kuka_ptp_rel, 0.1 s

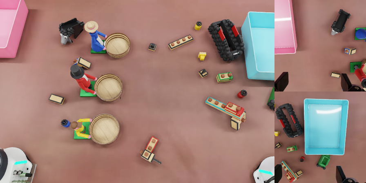R joints 3 5 -5 -83 -1 83 1, 548 -546 481, -9 -2 -100, -3 -100 2, 88. L joints 3 7 -10 -88 2 89 -2, 566 486 440, -9 2 -100, -7 -100 -1, 88. Camera -4 -1 896, 36 3 -93, 3 -100 -2

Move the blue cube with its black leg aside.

L: PTP_REL {A1 -0.27, A2 -0.65, A3 -0.39, A4 -2.57, A5 0.08, A6 2.16, A7 2.46}
L: GRIP(51.3)
